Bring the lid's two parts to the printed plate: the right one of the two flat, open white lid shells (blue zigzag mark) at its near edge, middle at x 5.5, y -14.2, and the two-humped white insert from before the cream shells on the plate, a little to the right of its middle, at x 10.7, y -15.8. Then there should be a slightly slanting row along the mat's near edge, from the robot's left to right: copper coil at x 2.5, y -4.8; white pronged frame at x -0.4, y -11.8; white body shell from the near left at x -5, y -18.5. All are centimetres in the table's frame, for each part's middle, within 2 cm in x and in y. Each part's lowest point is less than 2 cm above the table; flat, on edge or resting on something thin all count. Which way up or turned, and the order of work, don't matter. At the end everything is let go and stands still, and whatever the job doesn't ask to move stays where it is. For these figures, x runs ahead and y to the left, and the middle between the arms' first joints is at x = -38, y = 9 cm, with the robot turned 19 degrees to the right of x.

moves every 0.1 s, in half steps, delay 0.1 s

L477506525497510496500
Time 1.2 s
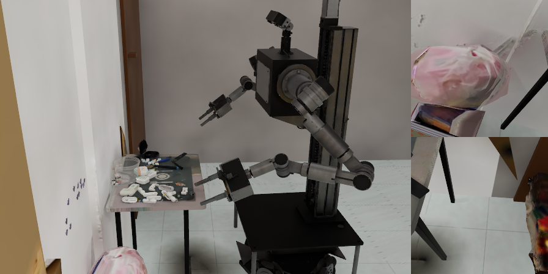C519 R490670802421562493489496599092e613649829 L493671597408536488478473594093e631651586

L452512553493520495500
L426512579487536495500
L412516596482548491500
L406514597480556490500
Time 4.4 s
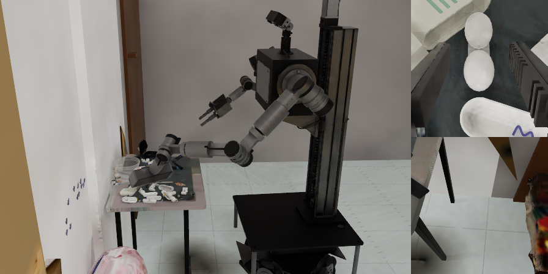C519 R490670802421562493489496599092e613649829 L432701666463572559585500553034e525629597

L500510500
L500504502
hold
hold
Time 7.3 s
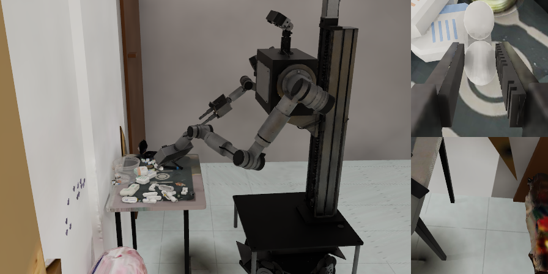C519 R490670802421562493489496599092e613649829 L447694707450571550571500570019e534645617

L510542516
L500530502
L498518500
L500508500500500500514e511506516
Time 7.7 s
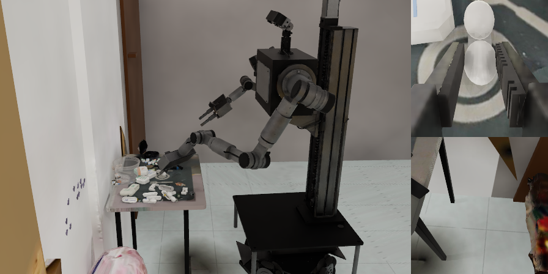C519 R490670802421562493489496599092e613649829 L449702710450571549570500571019e540649624

L500502500500500500512e511506514
L502500502500500498506
L500500500
hold
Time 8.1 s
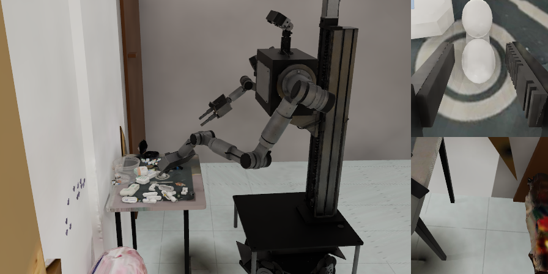C519 R490670802421562493489496599092e613649829 L449703710451572549570500571031e541650626

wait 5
L500468498
L499436496
L491434455496510499535
L484442411491522496535e454464428
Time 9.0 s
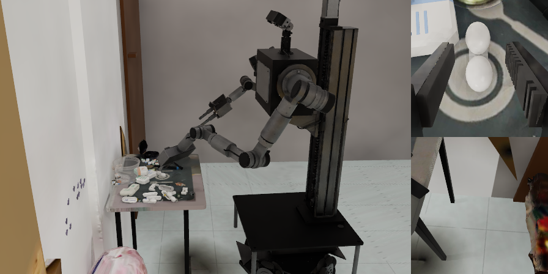C519 R490670802421562493489496599092e613649829 L449695708452573549572500570036e538648623

L476468384488530492540
L476492376488534490536
L476498372486532491523
L476496374486532491510
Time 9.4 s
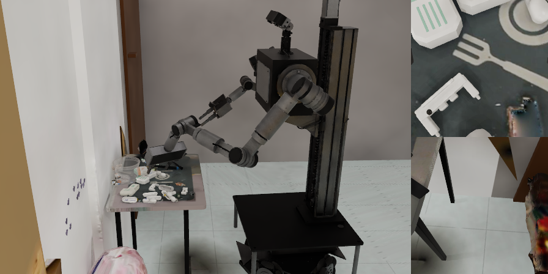C519 R490670802421562493489496599092e613649829 L445690684469579552587502550085e528637607

L477502388490526492500
L478508402495518495500
L489516449497508496500
L496520491
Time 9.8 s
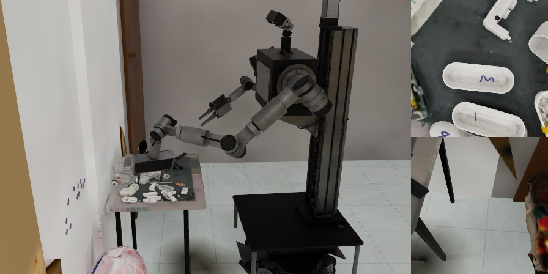C519 R490670802421562493489496599092e613649829 L440692661482584550594501534090e521625601

L500518502
L500512500
L500506500
hold
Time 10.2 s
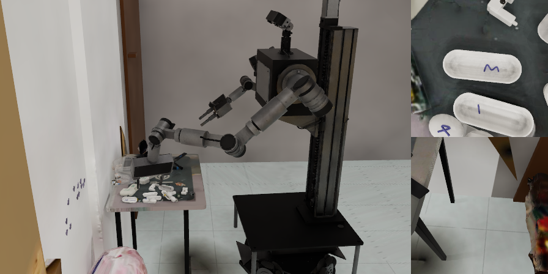C519 R490670802421562493489496599092e613649829 L440695660482585550594500533090e521624602

hold
hold
hold
L500512500500502500485
L502524500500502500485
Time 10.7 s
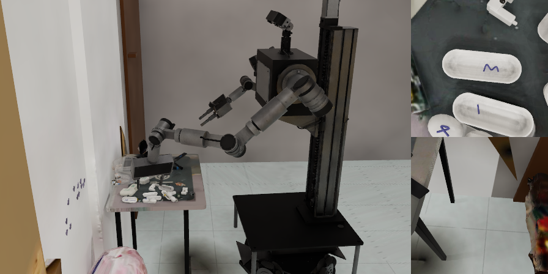C519 R490670802421562493489496599092e613649829 L440695660482585550594500533086e521625602

L502528502500500500492
L502528502
L500524500
L500518500
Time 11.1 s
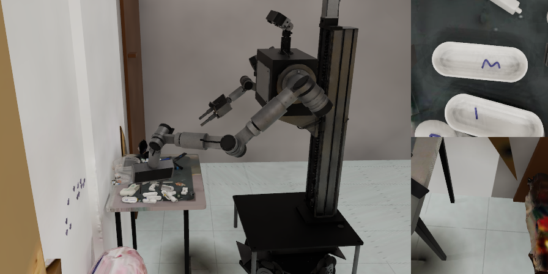C519 R490670802421562493489496599092e613649829 L441701661483585550595500532076e521626604

L500512500
L500508500
hold
hold
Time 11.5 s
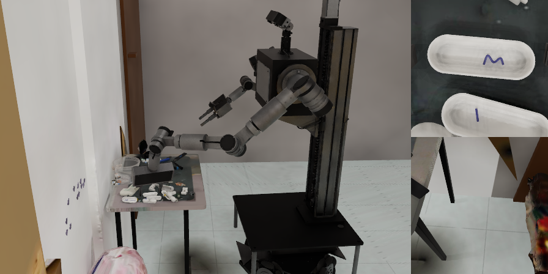C519 R490670802421562493489496599092e613649829 L440703660482585550595500532075e521626605

hold
hold
L500500500500500500476
L500500500500500500476
L500500500500500500486
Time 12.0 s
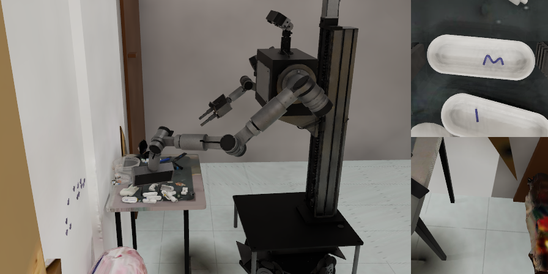C519 R490670802421562493489496599092e613649829 L440703661482585550595500532063e521626605

L500500500500500500491
L500500500500500500491
L500500500500500500491
L500480500
L500460500
L500454498
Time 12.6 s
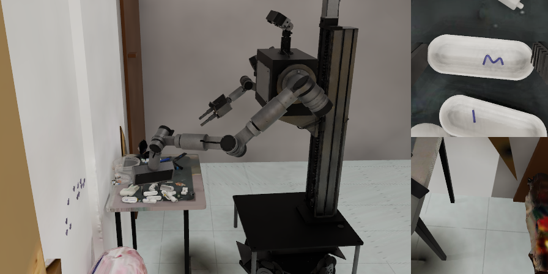C519 R490670802421562493489496599092e613649829 L441701661483584551594500533061e521626604

L500450498
L500472498
L500494498
hold
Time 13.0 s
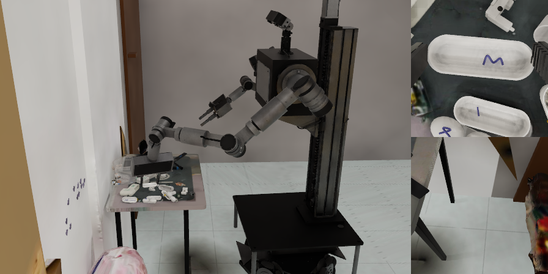C519 R490670802421562493489496599092e613649829 L440693661482584551595501533061e521625601

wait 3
L508500529500488500490
L518498556500476500490
L530500577500460500490
L534500593500446500490
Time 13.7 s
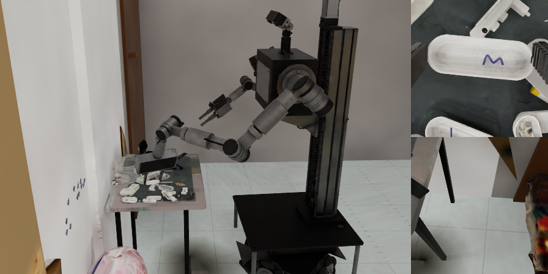C519 R490670802421562493489496599092e613649829 L443692669476585547588499547060e524630603

L534502593498444502490
L532500587498444502490
L532498587500444500490
L531496590500444500490e545532640
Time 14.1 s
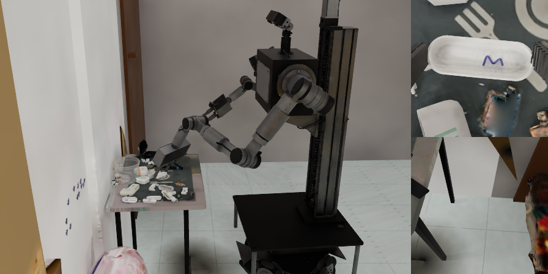C519 R490670802421562493489496599092e613649829 L450692688457585532558499581060e532642617

L533494599500446502490e552514661
L541496608500444500490
L532518583500464500490
L518540558500486502490
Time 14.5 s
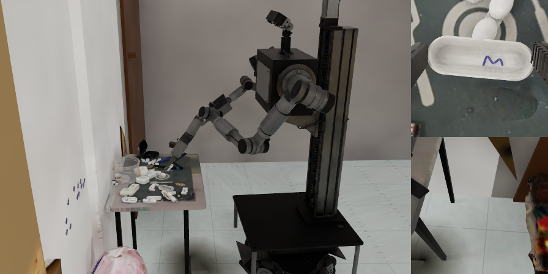C519 R490670802421562493489496599092e613649829 L457693709448585512521499598060e540643646

L509546523
L504534507e520506516
L500522502e519508514
L502516502
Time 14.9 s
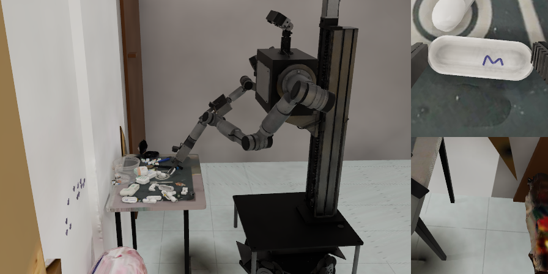C519 R490670802421562493489496599092e613649829 L459701713447585509516500599060e544642653

L500508500500500500514
L500502500500500500512
L500500500500500500505
hold
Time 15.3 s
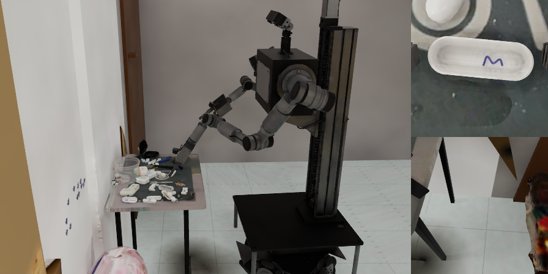C519 R490670802421562493489496599092e613649829 L459703713448585509517500599072e545643653

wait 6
L500472500
L500444500
L497426474500504502500
L495418446500508502500
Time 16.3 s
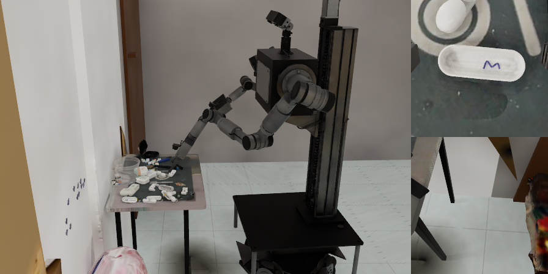C519 R490670802421562493489496599092e613649829 L459695713448585509518500598072e544643652

L492456412501510504491
L489488390501512506492
L491504379501514504500e523550414
L490506382501514504500e527542413
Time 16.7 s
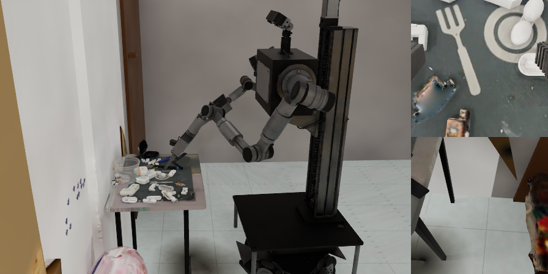C519 R490670802421562493489496599092e613649829 L457686693445582515526500596065e545650638

L493514397501510504500
L494518411501508504500
L498522451
L500526488
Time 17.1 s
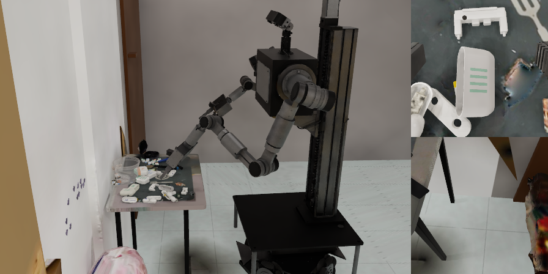C519 R490670802421562493489496599092e613649829 L455688672444581519533501594065e549656622

L500520500
L500514500
L500506500
hold
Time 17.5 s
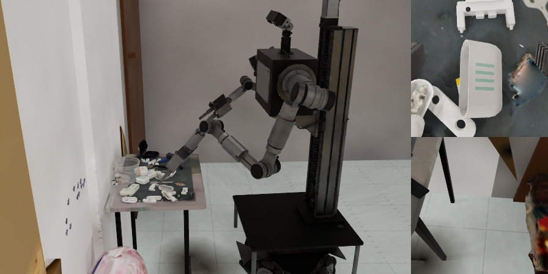C519 R490670802421562493489496599092e613649829 L455692672444581520534500594065e551657620

hold
hold
L502512500500502500483
L504524501500504500483
L504536501500504500492
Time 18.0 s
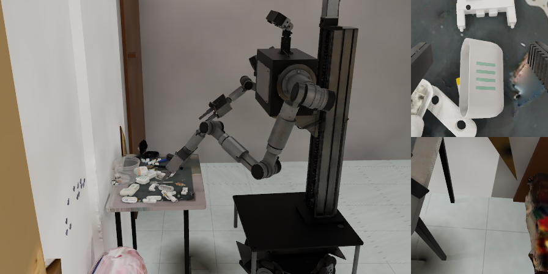C519 R490670802421562493489496599092e613649829 L455693672444580520534500594054e551658620

L502540500
L502534500
L500526500
L500518500
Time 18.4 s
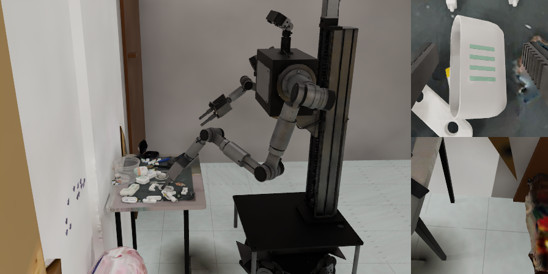C519 R490670802421562493489496599092e613649829 L456701673445580522536500593050e554659619

L500510500
L500504500
hold
hold
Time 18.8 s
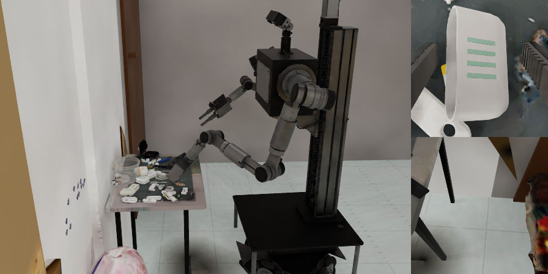C519 R490670802421562493489496599092e613649829 L456703673445581522536500593050e554659618

hold
L500502500500500500471
L500502500500500500471
L500500500500500500482
L500500500500500500487
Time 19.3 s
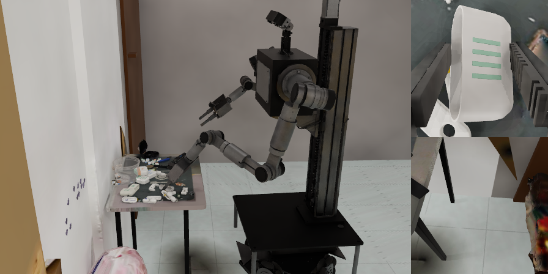C519 R490670802421562493489496599092e613649829 L456703673445580522536500593034e554659618

L500500500500500500487
L500500500500500500487
L500480500
L500460500
L500454500
L500450500
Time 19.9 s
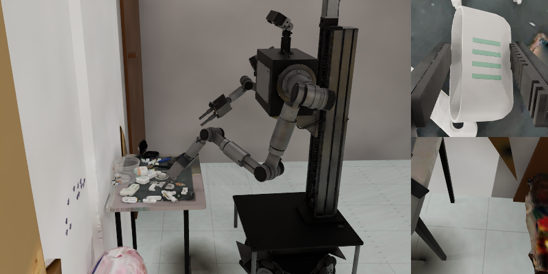C519 R490670802421562493489496599092e613649829 L456698672445581521536500593034e553659619

L500470502
L498492502
L500500500
hold
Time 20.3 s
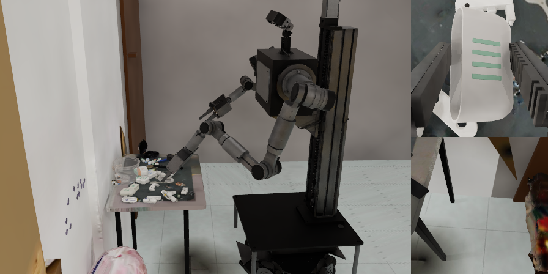C519 R490670802421562493489496599092e613649829 L456692672444580521536500593034e551658620

L510500529
L520498559
L531496590500502500490
L539496610500504500490
L541496618
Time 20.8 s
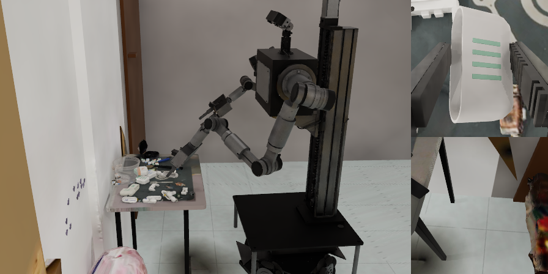C519 R490670802421562493489496599092e613649829 L461692687445580522537500593034e552657629

L541496618500504500490
L541496618500506500490e527482592
L541496618e530478594
L543496620502504500490
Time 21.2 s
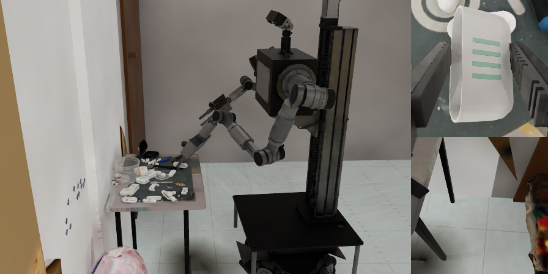C519 R490670802421562493489496599092e613649829 L470692712446581523539501592034e556654646

L541494620
L530520588
Re500500500 L512520536e504490518
L509530525
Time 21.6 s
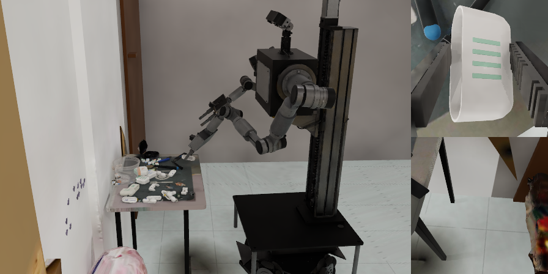C519 R490670802421562493489496599092e613649829 L477694733446581524541500591034e558648659

L506538521
L502534508
L500524500
L500516498
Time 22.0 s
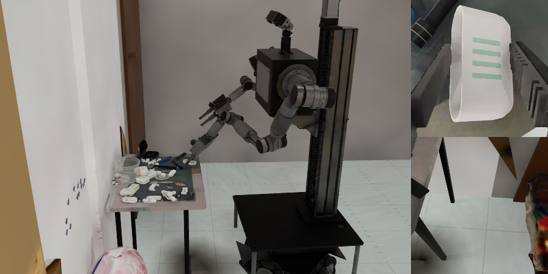C519 R490670802421562493489496599092e613649829 L478701736446581524541500591034e559648660

L500508500500502500514
L502504500500502500512
L500502500500500500505
hold
